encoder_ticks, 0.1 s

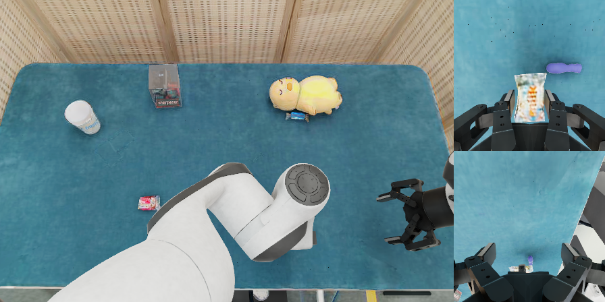R joints 6 0 -41 -140 25 117 -3, 364 -400 151, -6 50 -86, -100 1 8, 85. L joints -40 20 -8 -125 3 147 84, 378 -174 81, 0 -3 -100, -2 100 -3, 39. Camera 255 -50 858, 36 2 -93, 1 -100 -2
2122,2045,1587,452,2333,3377,2008,85,1594,2281,1957,626,2083,3718,3003,39

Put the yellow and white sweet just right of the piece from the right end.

2122,2045,1587,452,2333,3377,2008,85,1546,2346,1966,683,2111,3707,2925,0
